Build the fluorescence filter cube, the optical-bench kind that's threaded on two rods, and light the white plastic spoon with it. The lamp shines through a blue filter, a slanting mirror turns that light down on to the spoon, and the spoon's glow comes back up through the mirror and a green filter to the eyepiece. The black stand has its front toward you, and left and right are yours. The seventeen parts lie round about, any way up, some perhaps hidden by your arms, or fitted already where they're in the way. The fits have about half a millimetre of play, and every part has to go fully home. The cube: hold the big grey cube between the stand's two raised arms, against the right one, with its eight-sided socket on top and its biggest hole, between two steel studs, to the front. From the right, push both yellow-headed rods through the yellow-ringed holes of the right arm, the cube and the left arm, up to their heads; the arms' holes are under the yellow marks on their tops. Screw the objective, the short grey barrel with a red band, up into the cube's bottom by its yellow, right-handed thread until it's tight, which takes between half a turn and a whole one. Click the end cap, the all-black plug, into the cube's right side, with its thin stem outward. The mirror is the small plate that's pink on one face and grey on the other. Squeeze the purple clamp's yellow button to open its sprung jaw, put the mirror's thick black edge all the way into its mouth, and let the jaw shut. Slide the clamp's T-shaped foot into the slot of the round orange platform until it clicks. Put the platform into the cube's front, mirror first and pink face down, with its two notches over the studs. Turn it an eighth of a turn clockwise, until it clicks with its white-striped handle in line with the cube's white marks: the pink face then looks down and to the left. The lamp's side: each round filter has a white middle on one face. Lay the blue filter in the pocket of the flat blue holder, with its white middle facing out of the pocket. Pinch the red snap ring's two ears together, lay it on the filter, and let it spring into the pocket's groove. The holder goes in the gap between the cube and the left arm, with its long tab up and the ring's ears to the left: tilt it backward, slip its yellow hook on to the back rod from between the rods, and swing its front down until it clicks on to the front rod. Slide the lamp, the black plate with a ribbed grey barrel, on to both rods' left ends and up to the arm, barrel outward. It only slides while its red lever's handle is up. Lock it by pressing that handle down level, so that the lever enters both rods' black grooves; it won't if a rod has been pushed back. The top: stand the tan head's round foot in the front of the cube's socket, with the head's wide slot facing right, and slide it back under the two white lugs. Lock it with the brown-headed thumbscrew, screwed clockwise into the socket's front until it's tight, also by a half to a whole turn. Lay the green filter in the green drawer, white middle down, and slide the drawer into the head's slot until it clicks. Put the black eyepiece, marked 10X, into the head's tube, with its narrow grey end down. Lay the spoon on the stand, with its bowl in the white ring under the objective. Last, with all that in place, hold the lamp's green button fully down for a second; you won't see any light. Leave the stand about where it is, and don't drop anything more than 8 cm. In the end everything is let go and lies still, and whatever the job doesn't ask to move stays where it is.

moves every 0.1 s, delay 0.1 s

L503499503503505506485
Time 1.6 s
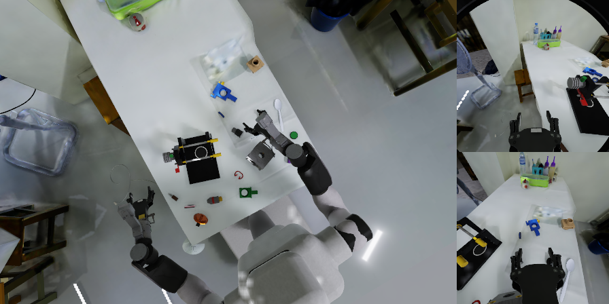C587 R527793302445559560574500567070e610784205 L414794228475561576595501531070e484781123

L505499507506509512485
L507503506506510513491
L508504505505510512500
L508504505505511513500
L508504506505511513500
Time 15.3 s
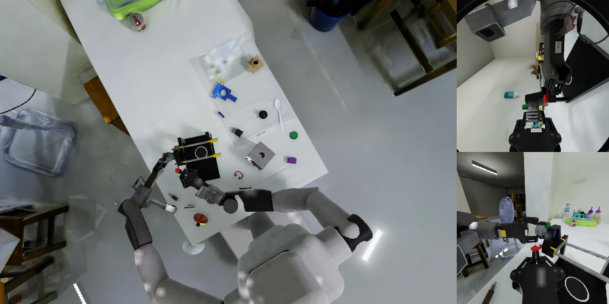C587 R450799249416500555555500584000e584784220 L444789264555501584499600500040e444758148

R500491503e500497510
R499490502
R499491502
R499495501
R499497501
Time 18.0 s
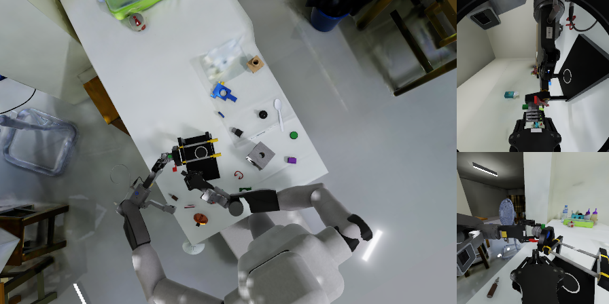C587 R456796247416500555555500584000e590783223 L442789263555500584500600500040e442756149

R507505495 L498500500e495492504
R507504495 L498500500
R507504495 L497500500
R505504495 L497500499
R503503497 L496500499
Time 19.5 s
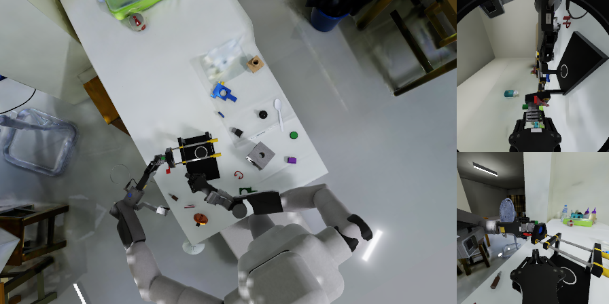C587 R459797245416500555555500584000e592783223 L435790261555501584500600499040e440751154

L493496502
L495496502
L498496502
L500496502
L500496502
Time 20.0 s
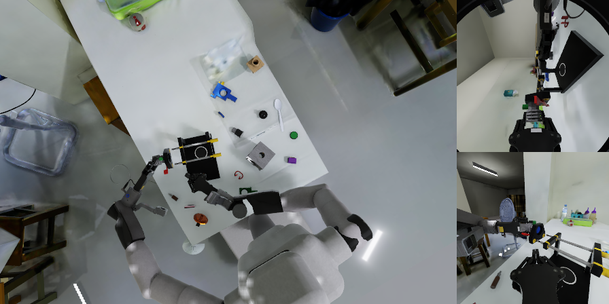C587 R459797245416500555555500584000e593783223 L433790261555502584499600498040e440751156

L499496502
L499496502
L499496502
L500496502
L500496502
L500496502
L500496502
L500496502
L499497502
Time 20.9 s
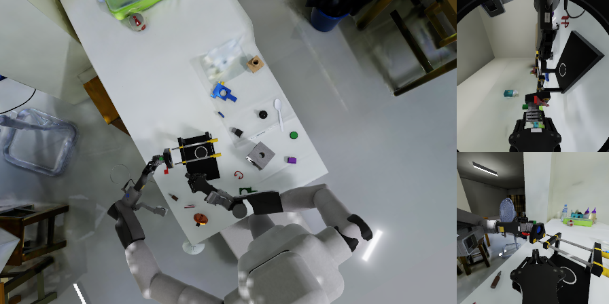C587 R459797245416500555555500584000e593783223 L433790261555501583499600499040e440751156

L499497501
L499497501
L499497501
L499498501
L499498501
L499498501
L500498501
L500497501
L500497501
L499498501
L499498501
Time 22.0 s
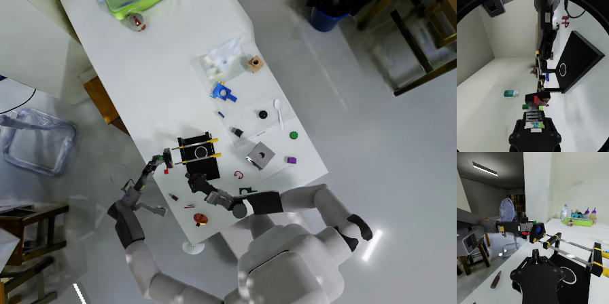C587 R459797245416500555555500584000e593783223 L433790261555501583499600499040e440751156

L499498501
L499498501
L499498501
L500498502
L500497502
L500497501
L500497501
L499497501
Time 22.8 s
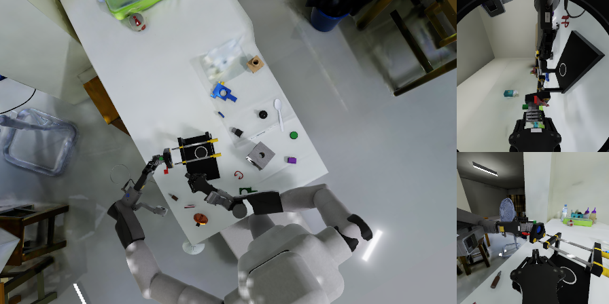C587 R459797245416500555555500584000e593783223 L433790261555501583499600499040e440751156

L499498501
L499498501
L499498501
L500498501
L500498501
L500498501
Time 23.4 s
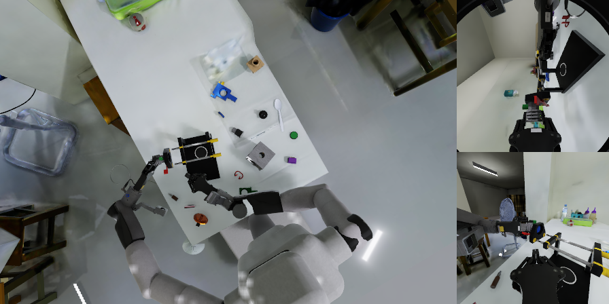C587 R459797245416500555555500584000e593783223 L433790261555501584500600499040e440750156

L499498501
L499498501
L498499500500502507490
L496499499500503515490
L494497499501503519490
L495497498501504519490
L496498498500504518490
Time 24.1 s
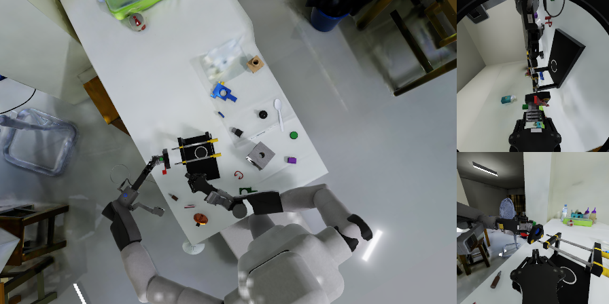C587 R459797245416500555555500584000e593783223 L432791261557513581479598499040e438747154

L496498498500504518490
L496497498501504518490
L495497498501503519490
R510490505500498499527 L496498498500503516490
R521481511499497498527 L497497498500503513490
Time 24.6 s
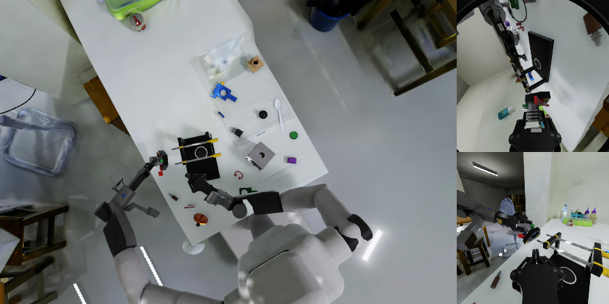C587 R460797245416501554554500584003e594783223 L430791259554532578448585501040e434741149

R526475516500497498521 L497498500500503513490
R516484510500498499505 L498498500500502508490
R516486510500497498500 L499498500501501507490
R522483512499495497500 L498500499500502511490
R527478517500495497500 L497499498500503512490
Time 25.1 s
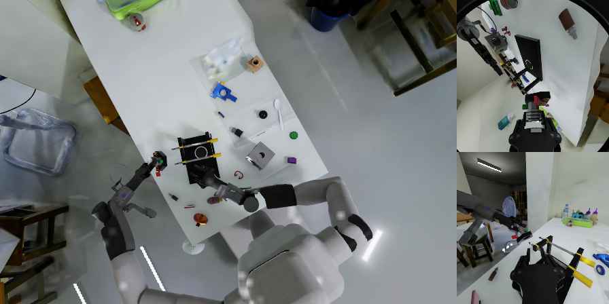C587 R470790250413505549549499587027e607778231 L429791259550542575433574503040e433737146

R528485517500490494500 L496497499501503515490
R529491516499486491500 L495499498500503518490
R528495519501486490500 L496498498500504518490
R524498516501486490500 L496497498501504518490
R523501516500486490500 L496498498501504519490
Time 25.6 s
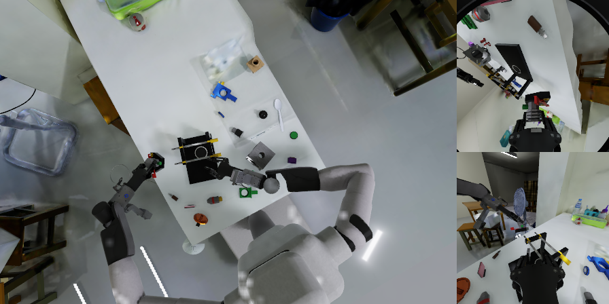C587 R484787256406520529529497596027e625764243 L427792258540556573415552508040e431733142

R523500516500486490500 L497498498500504519490
R523501516500486490500 L499500500500504518490
R523501516500485490500 L501502502501504518490
R523502518500486490500 L510513506500504518490
R521501519500487491500 L516520509500504516490
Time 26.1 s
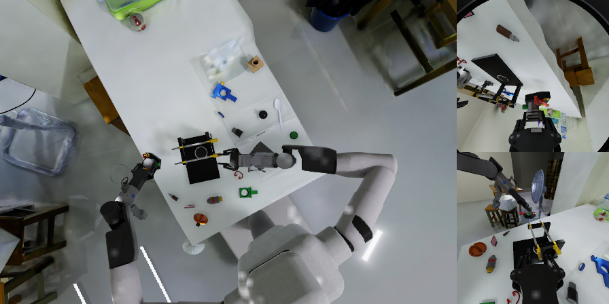C587 R495790260407538501500498600027e635748250 L425793258523567571403520513040e431730138

R513499514501492495500 L516516507500503509490
R508498511501496497500 L513514505500502505490
R506499505500495497500 L510513506500501505490
R506500506500496497500 L513513506500501504490
R505499506500497497500 L511511505500501503490
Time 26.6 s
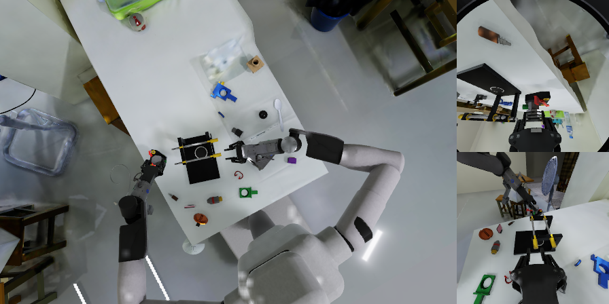C587 R502791264412546488486499599027e636742253 L431801261516570570401506516040e431732140

R504499504500497498500 L508509504
R502498504 L506507504500501502490
R502498504501498499500 L504506504
R503499503 L504505503500500502490
R502499503500498499500 L504505503
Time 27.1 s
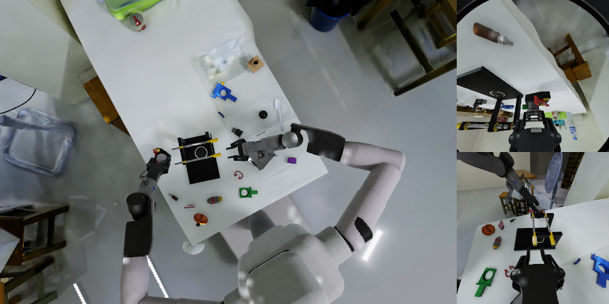C587 R504791266414549484482500598027e636741253 L435805263514571570402502517040e431734142

R502499502500498498500 L505505503500501502490
R501498502 L504504502
R500498501 L501502501
R500498500
hold
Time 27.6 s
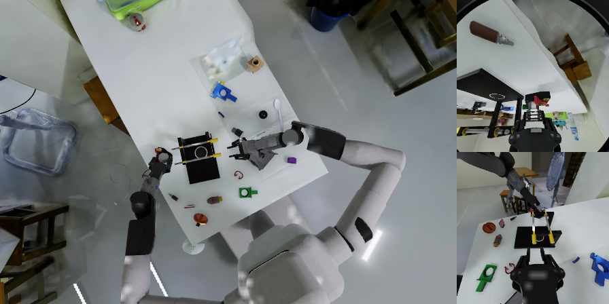C587 R505791266416551483480501598027e636740254 L436806263513571569402501518040e432735143

hold
R499498500
R499498500
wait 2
L500507500
L500513500
L501515499
L500511499
L500508500500499501490
L500508500
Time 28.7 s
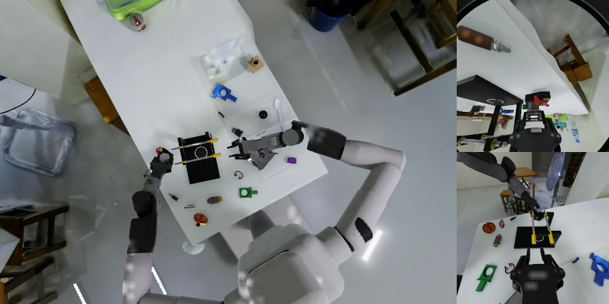C587 R505791267416551483480500598027e636740254 L436812264512571570402500518040e432737144

L502506500
L500506500
L499506500
L500506500
L501503500
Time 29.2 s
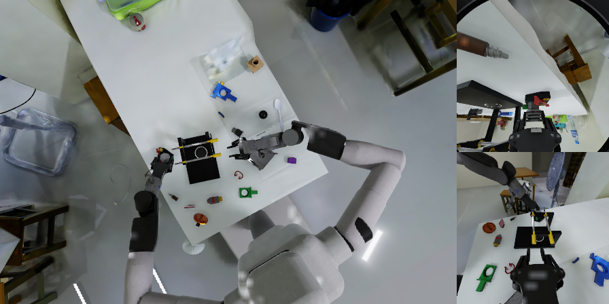C587 R505791266416551483480500598027e636740254 L436815264512571570401499517040e433738144

hold
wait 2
L500500500500500500514
L500500500500500500514
L500500500500500500512
hold
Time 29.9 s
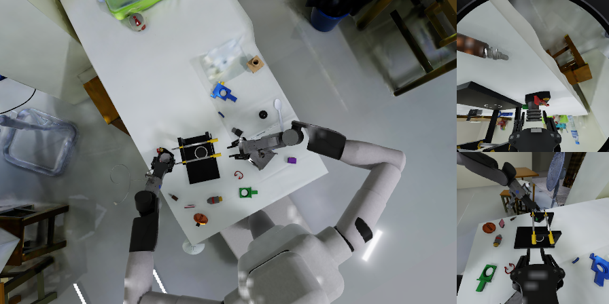C587 R505791267416551483480500598027e636740254 L436815264512571570401499517051e433738144

hold
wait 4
R491505498 L498491490
R484509496500499501500 L497484483
R483510496 L495481483
R487508497 L497484487
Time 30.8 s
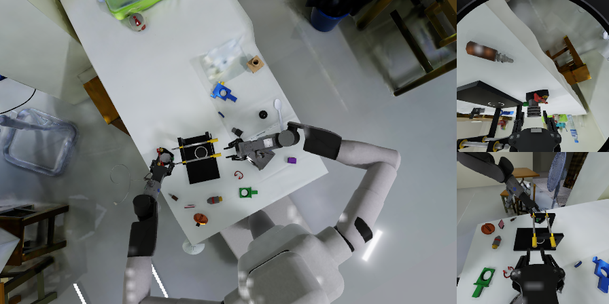C587 R501793265415550482479500598027e633743255 L435812260512571569401499517052e432736140

R490507498 L498487489
R494505499 L499492493
R494505500 L499496497
R494506500
R494506499
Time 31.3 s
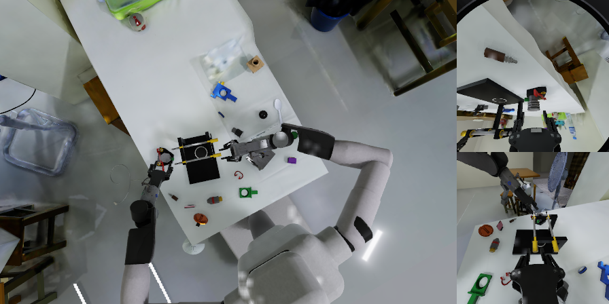C587 R496795264415550482479500598027e629746255 L435808256512571569402499517052e432733136

R494505500
R494505500
R494505500
R496505500
R498503500500500500473
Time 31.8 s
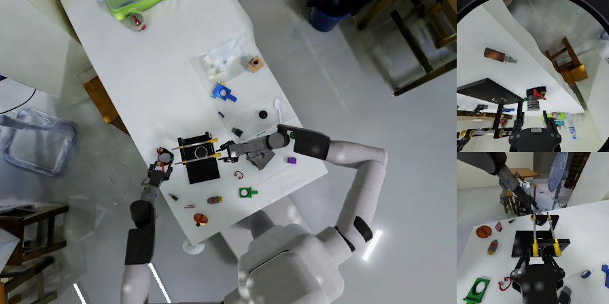C587 R493797264415550482479500598027e626749256 L435807256512571570401499517052e432733135

R500502501500501500473
R501502501500501500485
R501502500500500500487
R501502500500500500487
R501502500500500500487
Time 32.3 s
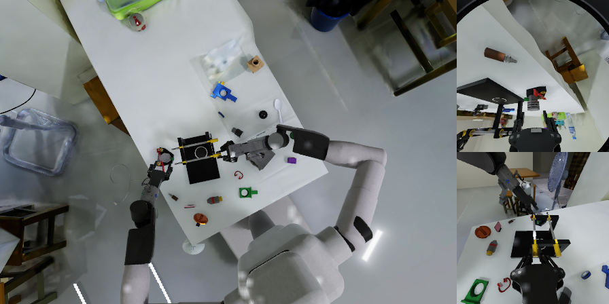C587 R493797264415550482479500598014e626749256 L435807256512571570401499517052e432733135

hold
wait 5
R504501501
R507501501
R508501502
R508501502
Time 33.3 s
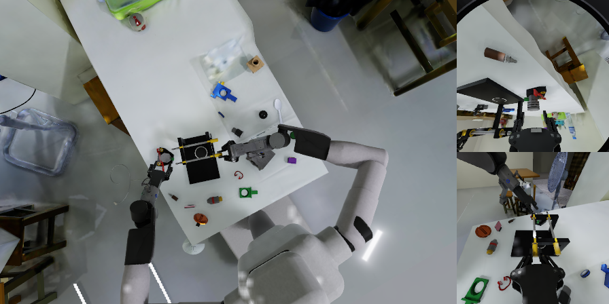C587 R494797264415549482479499598014e627748256 L435807256512571570401499517052e432733135

R508501502
R508501502
R508501502
R508501501
R508501502
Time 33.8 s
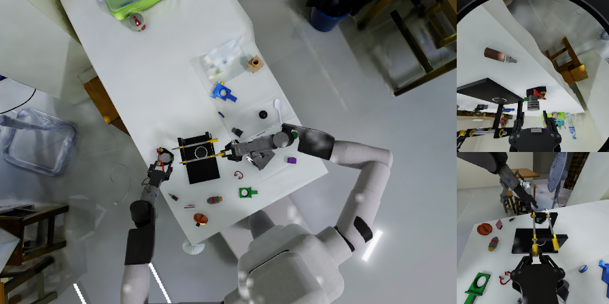C587 R498797265415549482479500598014e630746255 L435807256512571570401499517052e432733135

R508501502
R508501502
R508501502
R508501502
R509501502
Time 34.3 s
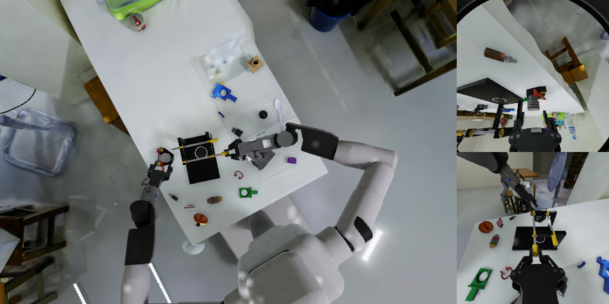C587 R501797266415549482479500598014e632745254 L435807256512571570401499517052e432733135

R509501502
R508501501
R508501501
R508501502
R508501502
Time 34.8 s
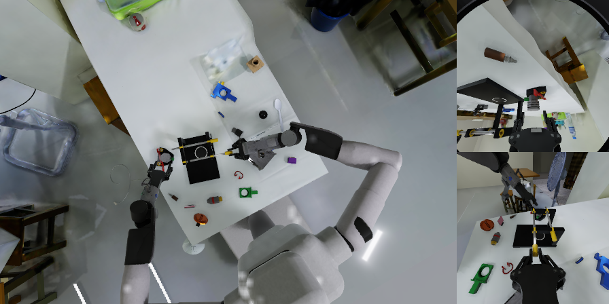C587 R505797266415549482479500598014e635742253 L435807256512571570401499517052e432733135

R508501502
R508501502
R508501501
R508501501
R508501502
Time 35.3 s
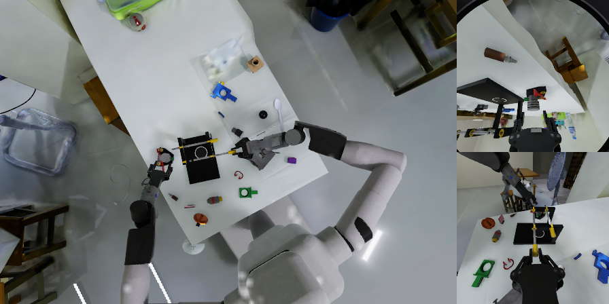C587 R508797267415549482479500598014e637740253 L435807256512571570401499517052e432733135

R508501502
R508500502
R508500501
R508501501
R507501501
